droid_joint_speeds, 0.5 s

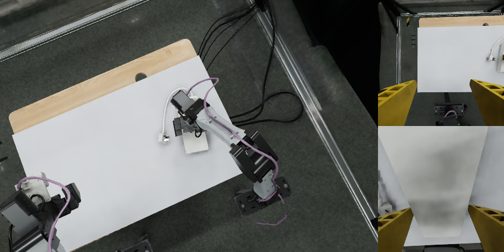R joints 20 114 78 -53 -4 33, 338 -148 33, -1 7 -100, -24 -97 -6, 94. L joints 13 78 99 -83 7 11, 278 321 315, 47 -1 -88, 0 -100 1, 94. Camera 125 -34 1295, 18 -8 -98, -42 -91 0

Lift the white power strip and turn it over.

[0.00, 0.03, -0.03, 0.06, 0.00, 0.00, 0.00, 0.00, 0.00, 0.00, 0.00, 0.00, 0.00, 0.00]
